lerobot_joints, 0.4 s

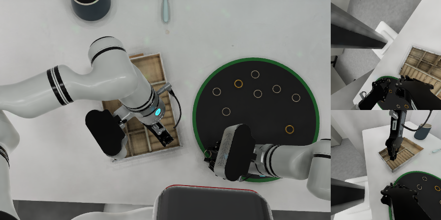R joints 29 90 23 104 39 -39 -179, 193 -39 45, 10 48 -87, 97 -25 -3, 18. L joints -44 -100 -53 -91 -68 81 -12, 219 64 85, -16 -34 -93, 71 62 -34, 11. Camera 76 50 1067, 20 2 -98, 10 -99 0
{"right_j1.pos": 28.9, "right_j2.pos": 89.6, "right_j3.pos": 23.0, "right_j4.pos": 104.4, "right_j5.pos": 38.5, "right_j6.pos": -38.9, "right_j7.pos": -178.7, "right_grip.pos": 29, "left_j1.pos": -44.4, "left_j2.pos": -99.6, "left_j3.pos": -52.8, "left_j4.pos": -91.4, "left_j5.pos": -67.8, "left_j6.pos": 80.9, "left_j7.pos": -11.6, "left_grip.pos": 17}

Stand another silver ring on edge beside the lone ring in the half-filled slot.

{"right_j1.pos": 15.4, "right_j2.pos": 93.0, "right_j3.pos": 22.1, "right_j4.pos": 104.5, "right_j5.pos": 25.9, "right_j6.pos": -29.7, "right_j7.pos": -179.7, "right_grip.pos": 22, "left_j1.pos": -36.8, "left_j2.pos": -99.6, "left_j3.pos": -55.2, "left_j4.pos": -90.4, "left_j5.pos": -72.8, "left_j6.pos": 78.2, "left_j7.pos": -10.9, "left_grip.pos": 17}
